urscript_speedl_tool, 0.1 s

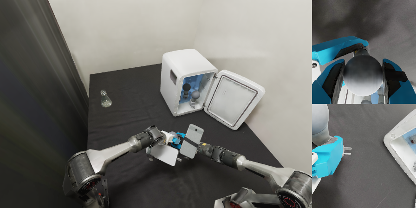R 136 797 459, -51 59 63, 43 -46 78, 40. L 109 744 436, 33 86 39, -85 9 52, 57. Camera 869, 2 73 68, 100 -3 0

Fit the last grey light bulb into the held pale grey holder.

speedl(in_tool([0.000, 0.000, 0.000, 0.00, 0.00, 0.00]), a=5) # right
rq_move(255) # right
speedl(in_tool([-0.004, 0.004, -0.002, 0.06, -0.03, 0.86]), a=5) # left
rq_move(166) # left
